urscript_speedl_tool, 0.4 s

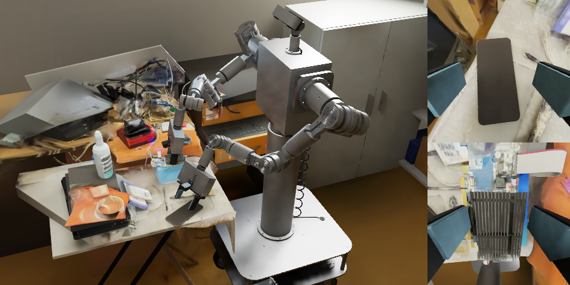R -185 1199 1641, -19 98 -5, -20 1 98, 71. L -117 1261 1414, -43 83 -37, -67 -2 74, 82. Camera 1322, 0 56 83, 100 0 0

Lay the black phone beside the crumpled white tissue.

speedl(in_tool([0.009, 0.000, -0.037, 0.00, 0.00, 0.01]), a=5) # right
rq_move(36) # right
speedl(in_tool([-0.037, -0.005, 0.065, -0.01, 0.01, 0.05]), a=5) # left
rq_move(0) # left
